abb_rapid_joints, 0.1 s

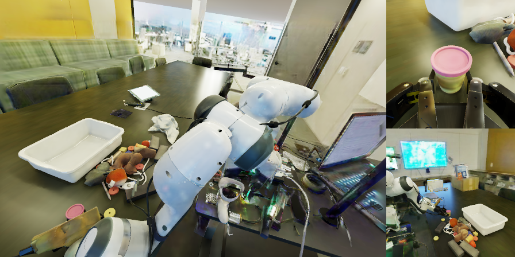R joints 66 83 -18 -59 -58 118 -45, 572 453 23, 78 -49 -39, -53 -85 1, 43. Camera 183 647 634, 16 -83 -53, -95 -28 15
MoveAbsJ [66.3,83.4,-18.2,-59.5,-57.6,117.6,-44.9], vmax, fine, tool0;
g_MoveTo 43.4;

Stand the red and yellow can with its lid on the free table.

MoveAbsJ [66.3,83.4,-18.1,-59.5,-57.6,117.5,-44.8], vmax, fine, tool0;
g_MoveTo 10.2;
